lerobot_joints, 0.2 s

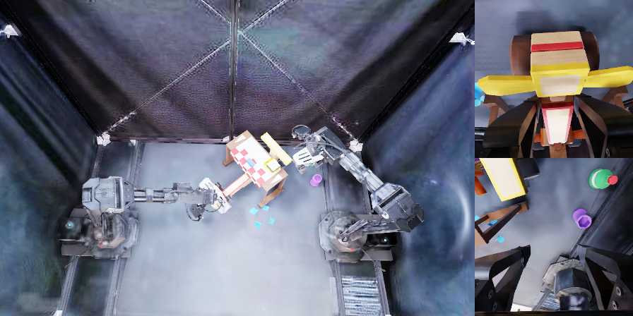R joints -55 -9 17 2 88 12, 226 -300 194, -10 -4 -99, 40 -92 0, 60. L joints 14 14 22 27 29 132, 157 18 59, 32 -38 -87, 77 64 0, 31. Camera -228 6 1245, 42 -3 -91, 1 -100 3
{"right_j1.pos": -55.4, "right_j2.pos": -9.0, "right_j3.pos": 16.8, "right_j4.pos": 1.7, "right_j5.pos": 88.1, "right_j6.pos": 11.7, "right_grip.pos": 99, "left_j1.pos": 13.6, "left_j2.pos": 14.2, "left_j3.pos": 21.9, "left_j4.pos": 27.4, "left_j5.pos": 29.1, "left_j6.pos": 132.1, "left_grip.pos": 51}

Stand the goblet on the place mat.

{"right_j1.pos": -64.3, "right_j2.pos": -12.8, "right_j3.pos": 32.6, "right_j4.pos": 0.6, "right_j5.pos": 72.4, "right_j6.pos": 9.9, "right_grip.pos": 100, "left_j1.pos": 13.6, "left_j2.pos": 14.2, "left_j3.pos": 21.9, "left_j4.pos": 27.4, "left_j5.pos": 29.1, "left_j6.pos": 132.1, "left_grip.pos": 30}
